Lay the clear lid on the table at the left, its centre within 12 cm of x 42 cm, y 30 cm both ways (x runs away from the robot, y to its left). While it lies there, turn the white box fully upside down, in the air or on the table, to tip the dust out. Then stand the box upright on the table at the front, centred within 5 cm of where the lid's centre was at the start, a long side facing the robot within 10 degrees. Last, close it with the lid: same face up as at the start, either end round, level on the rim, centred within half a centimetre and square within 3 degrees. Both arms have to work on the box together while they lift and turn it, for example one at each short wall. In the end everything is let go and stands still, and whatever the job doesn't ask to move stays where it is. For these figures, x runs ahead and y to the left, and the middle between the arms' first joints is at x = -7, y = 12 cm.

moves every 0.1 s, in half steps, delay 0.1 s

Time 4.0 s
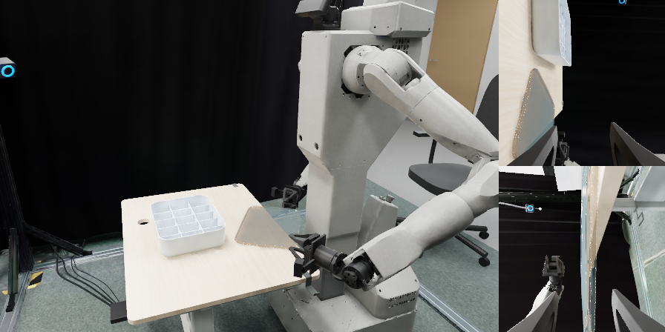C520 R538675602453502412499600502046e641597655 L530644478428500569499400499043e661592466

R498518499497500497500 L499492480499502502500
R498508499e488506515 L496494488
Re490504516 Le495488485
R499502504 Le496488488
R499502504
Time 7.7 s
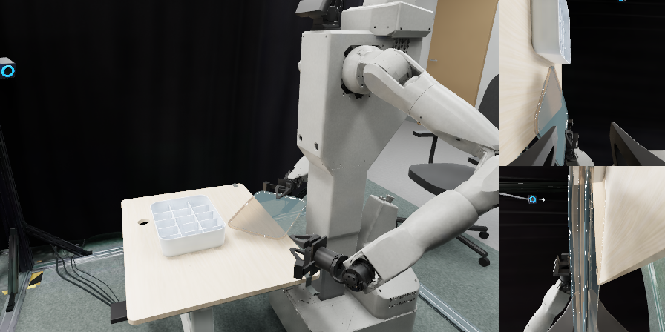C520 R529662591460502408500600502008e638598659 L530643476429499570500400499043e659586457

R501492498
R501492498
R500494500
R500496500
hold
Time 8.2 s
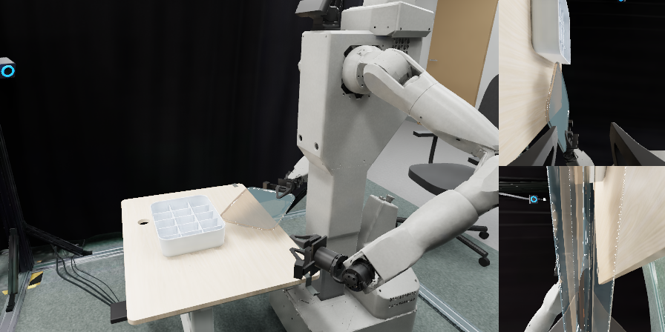C520 R530662591460501408500600501006e638598659 L530643476429499570500400499043e659586457

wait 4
R506478500 L496502505
R513456500498498499494 L492502510500502500500
R515448501498496499494e514470533 L491502514e479482471
R513456500503494499494e508470541 L486502514500504500500e473478463
R504468495504488501494 L485500512498506499500
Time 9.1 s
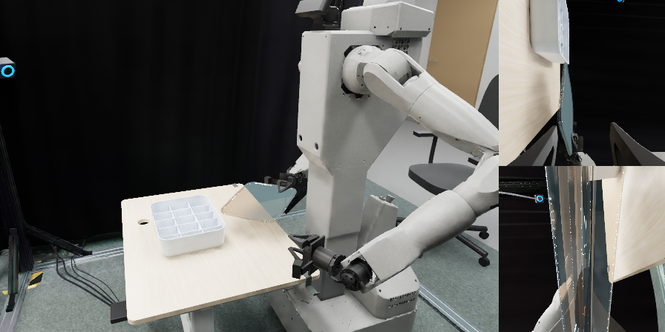C520 R532653590461499408500600499006e640595662 L529645479429499571499400498044e657585456

R493476489502486501494 L476492508497504501500
R472484471502476501494e433530561 L475498521499506502500e475504487
R453480453499466502494e391552577 L478506532500506500500e471504485
R459484466501472503494e400540576 L483502517
R449488464502470505494e385548564 L476492506499502504500
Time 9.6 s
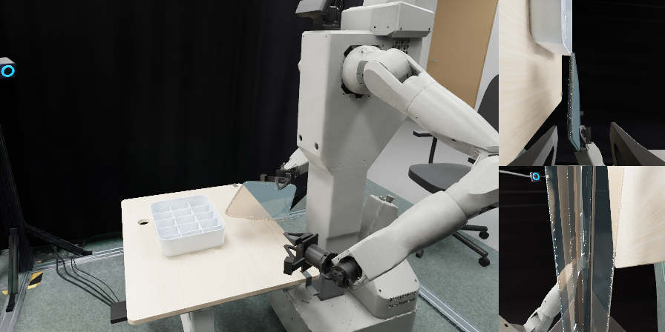C520 R529648584476500403502600499006e631597672 L526646485433500574498400498044e652585451

R447494459501466503494 L477498517499504502500
R460498464502472501494 L480500518e475500487
R446496461501476504494e378540536 L484504522502504501500e476500485
R449492458499474502494e365532544 L483502517497506501500
R454502462503470503494e359528542 L476496508
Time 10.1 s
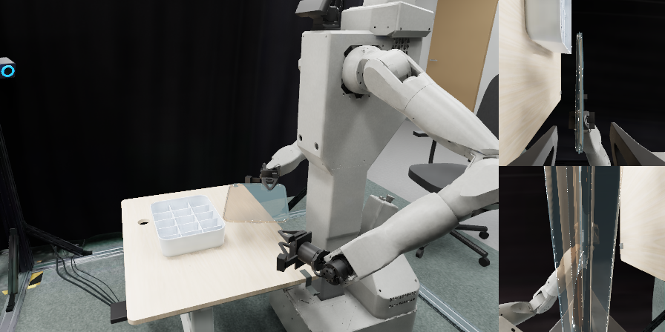C520 R520646574498498400501600498006e608607681 L522647490435499576499400498044e648586450

R449502471505476504494e370524529 L481496512499504502500
R449494475502482505494e388516521 L488500515e482502491
R463496480501486504494 L493506514e481496487
R473500488501490503494 L492500505
R485502488502492501494e435494521 L487494495
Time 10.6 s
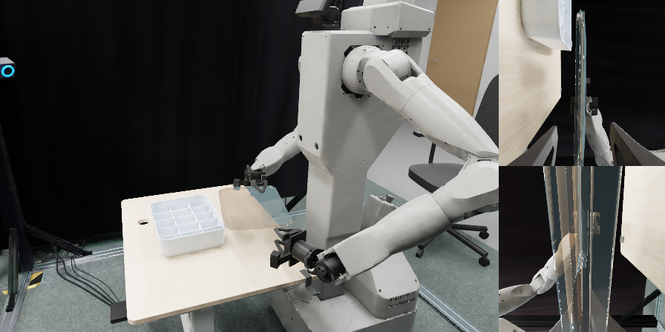C520 R512645567515499401499600499006e583611687 L519647494437499578499400498044e644587449

R487502489502492501494e428486533 L490496498499502502500
R482504498504492501494 L492500504e486496491
R464500500502496505494 L492500504e485492488
R475498493501496503494e436488517 L492498504
R493500491e437480528 L491494495
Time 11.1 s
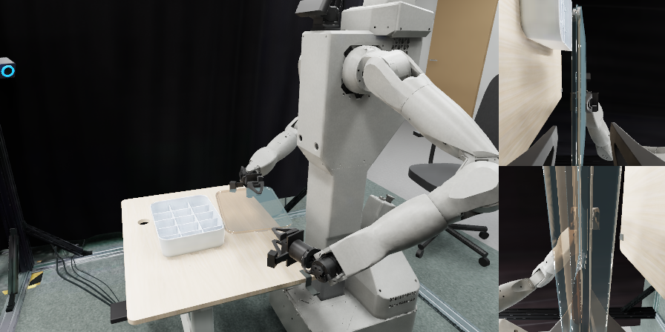C520 R510645564520499402501600499006e572610690 L518648495438499579499400498044e642587447

R490504503 L494496498
R477502511504502506494
R488500504
hold
hold
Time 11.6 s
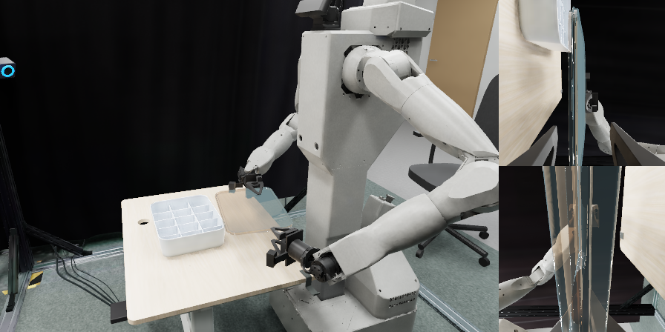C520 R509646564522500402500600500006e565608694 L517647494438499579500400499044e641587447

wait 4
L490508516
L481516534
L471514545
L474512548501498498500
L479506533
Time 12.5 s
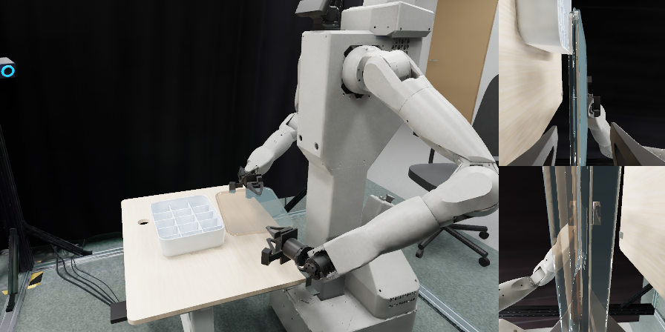C520 R509646564522500403500600500006e565608694 L513649499438500578500400499044e639591450

L484498526
L485498522e484506498
L486498520e482504496
L491498514
L491498507
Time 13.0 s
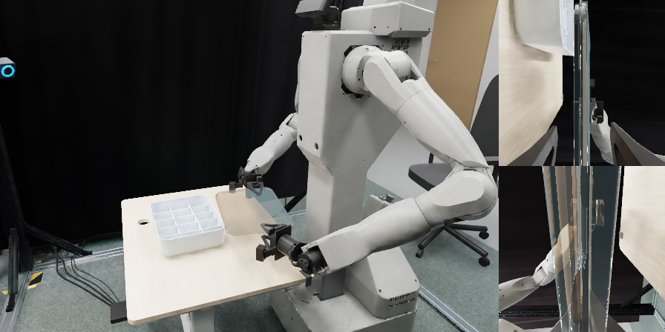C520 R509646564522500403500600500006e565608694 L509650505437500578499400499044e637594451

L491500512
L490502516
L494494511502500501476
L498488506502500501476e493490489
L501492504500502500468e496490488
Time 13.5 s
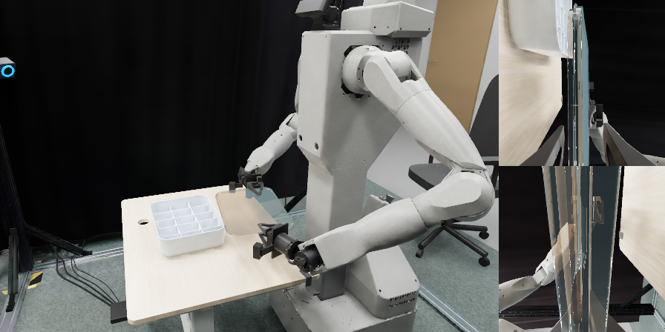C520 R509645564522500402500600500006e565608694 L507649507437499577500400499025e636595452

L502494501498502499482
L501496498499500502490
L503498499500500500491
L501500498500500500491
hold
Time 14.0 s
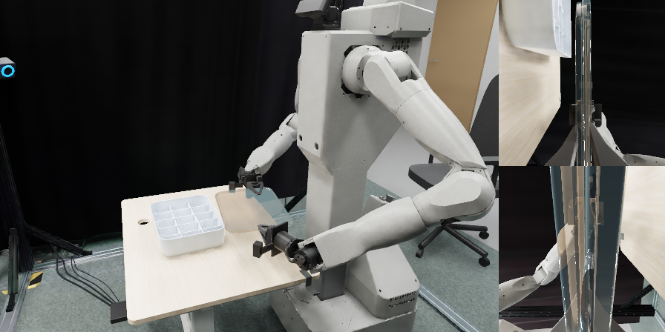C520 R509645564522500402500600500006e565608694 L507648508437499578499400498009e635594451

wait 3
R500506500500498500540
R500512500500498500540
R498508499500500500531e474490512
R498504499500502500511e478488513
R491502524 L503498480502494501491
R481498546 L506498460500490500491
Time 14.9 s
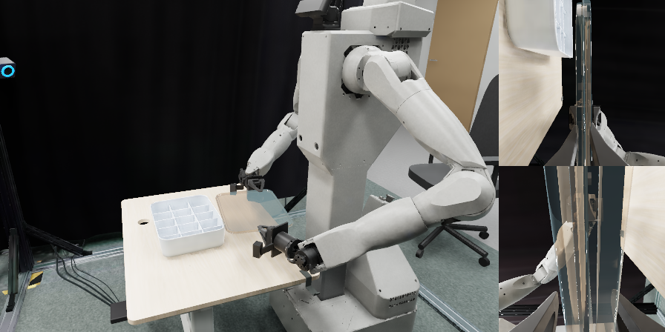C520 R510646564523499403501600499045e561606695 L507648507437500577500400499009e636594450

R482502560e457446553 L512500438500484500492
R487508564e447438557 L514502426500482500492
R485510565506498502500e451438552 L515504429501482498492
R469502548506496513500 L517506432499484497492
R468492529504494518500 L517502430500482500492
